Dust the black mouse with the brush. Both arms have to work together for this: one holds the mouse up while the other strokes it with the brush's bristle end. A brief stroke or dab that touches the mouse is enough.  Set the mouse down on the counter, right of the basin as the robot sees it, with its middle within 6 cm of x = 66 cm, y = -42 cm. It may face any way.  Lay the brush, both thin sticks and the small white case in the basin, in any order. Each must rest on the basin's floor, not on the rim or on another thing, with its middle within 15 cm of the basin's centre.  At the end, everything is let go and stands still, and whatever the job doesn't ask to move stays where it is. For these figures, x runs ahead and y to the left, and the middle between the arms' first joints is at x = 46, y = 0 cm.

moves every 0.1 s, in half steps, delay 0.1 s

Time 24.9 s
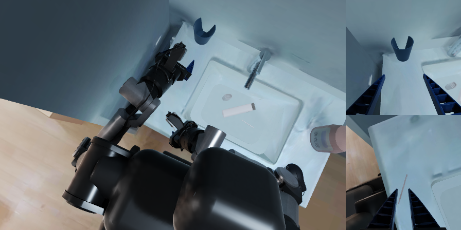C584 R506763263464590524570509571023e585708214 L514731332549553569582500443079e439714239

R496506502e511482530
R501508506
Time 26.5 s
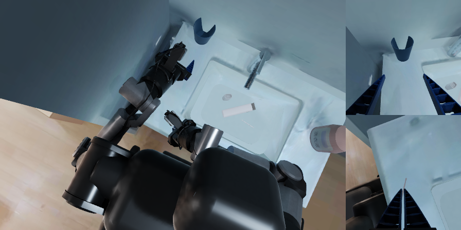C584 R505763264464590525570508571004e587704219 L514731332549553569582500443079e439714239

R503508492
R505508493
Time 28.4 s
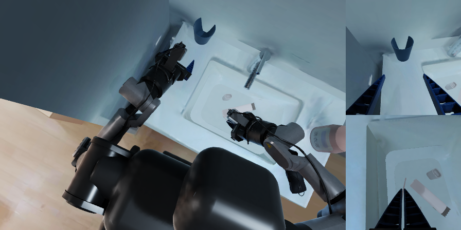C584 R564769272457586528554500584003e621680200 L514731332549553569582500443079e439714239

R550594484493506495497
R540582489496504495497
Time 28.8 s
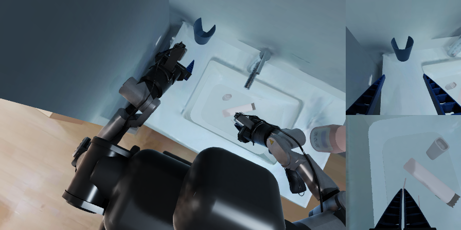C584 R574786270462589527557499582003e617686200 L514731332549553569582500443079e439714239

R490530503
R496522502
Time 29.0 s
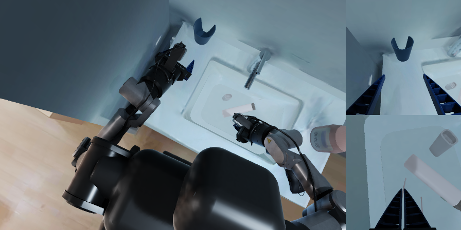C584 R574790270462589526557500582003e615689200 L514731332549553569582500443079e439714239

R499512502499502502514
R497504500499500502513
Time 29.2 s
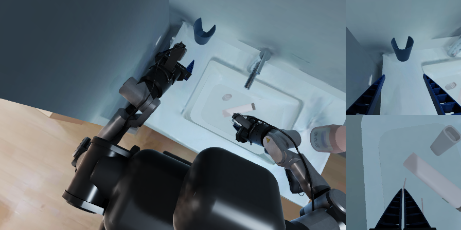C584 R574792270462589526557500582005e614690200 L514731332549553569582500443079e439714239

R498500499500500500509
hold
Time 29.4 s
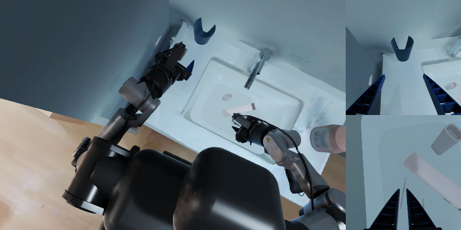C584 R574792270462589526557501582014e614690201 L514731332549553569582500443079e439714239

hold
hold
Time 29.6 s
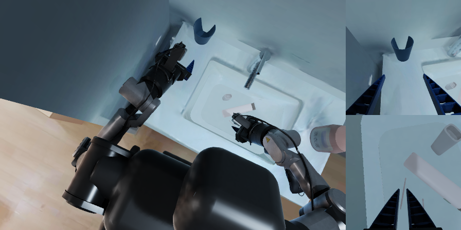C584 R574792270462589526557501582015e614690201 L514731332549553569582500443079e439714239

hold
R501486498502500501500
R503470500502500504500
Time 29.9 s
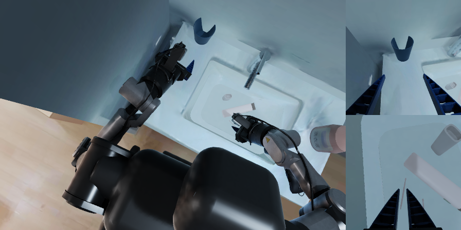C584 R574792270462589526557500582015e614690200 L514731332549553569582500443079e439714239

R511440498505500506540
R519416494507500507540
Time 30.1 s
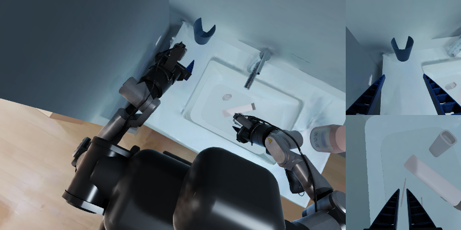C584 R574788270460588527557501582021e616687199 L514731332549553569582500443079e439714239

R532402493507500510531
R537398492507500510512
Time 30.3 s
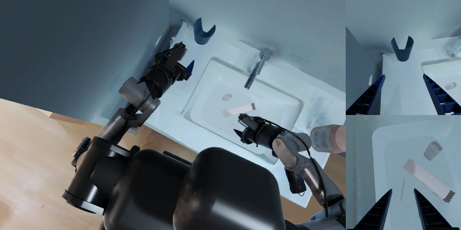C584 R576778269457585529557500582051e620682195 L514731332549553569582500443079e439714239

R538414495507500507500
R531432495505500506500e514468463
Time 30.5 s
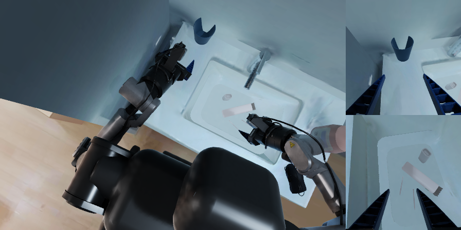C584 R579770269455583531557501582058e623677192 L514731332549553569582500443079e439714239

R521454495e505484472
R514470498503500502500
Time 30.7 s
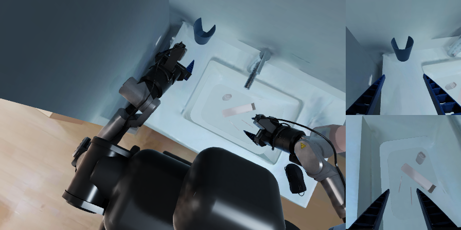C584 R583762268453582533557500582059e625673188 L514731332549553569582500443079e439714239

R504486498
R503496500
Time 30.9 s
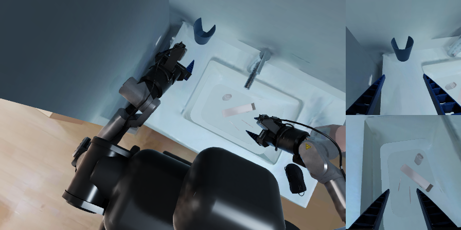C584 R584760268452581534557500582059e625672186 L514731332549553569582500443079e439714239

hold
hold
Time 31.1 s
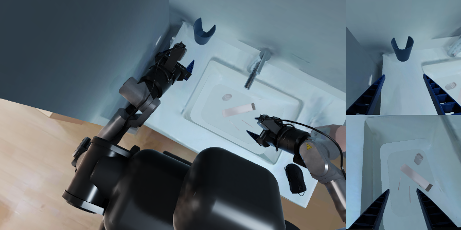C584 R584759268452581534557500582059e625672186 L514731332549553569582500443079e439714239

hold
hold
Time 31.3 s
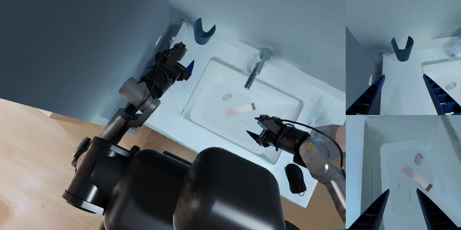C584 R584759268452581534557500582059e625672186 L514731332549553569582500443079e439714239

hold
hold
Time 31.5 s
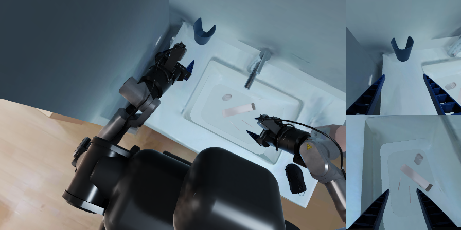C584 R584759268452581534557500582059e625672186 L514731332549553569582500443079e439714239

hold
hold
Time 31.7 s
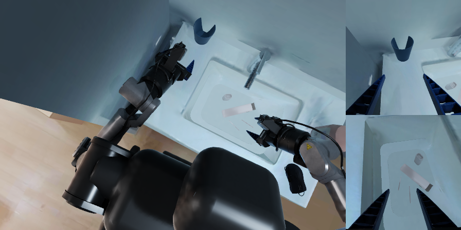C584 R584759268452581534557500582059e625672186 L514731332549553569582500443079e439714239

hold
hold
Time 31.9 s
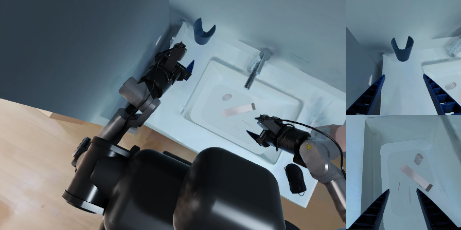C584 R584759268452581534557500582059e625672186 L514731332549553569582500443079e439714239

hold
hold
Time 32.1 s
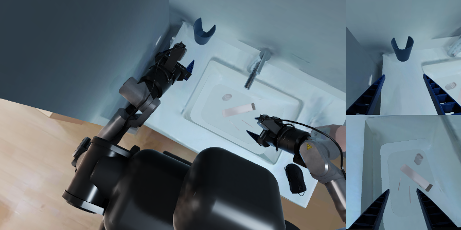C584 R584759268452581534557500582059e625672186 L514731332549553569582500443079e439714239

done
